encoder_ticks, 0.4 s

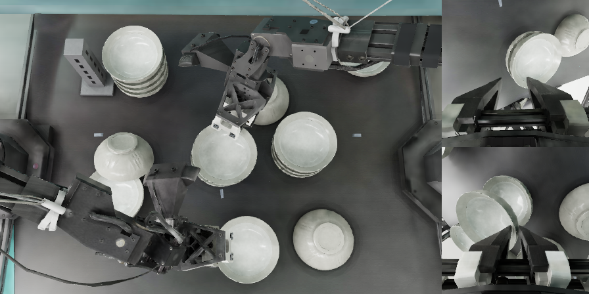R joints -18 19 5 26 65 1, 62 -24 115, -34 19 -92, 80 -46 -39, 9. L joints -23 12 15 13 42 -121, -153 28 110, -1 -40 -92, 0 -92 40, 37. Camera -162 -4 799, 26 1 -96, 1 -100 -1
1845,2261,2103,2343,2787,2058,9,1792,2182,2223,2194,2523,674,37

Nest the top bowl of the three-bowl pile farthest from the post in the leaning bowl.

1839,2261,2096,2344,2787,2057,0,1791,2181,2228,2196,2522,671,38
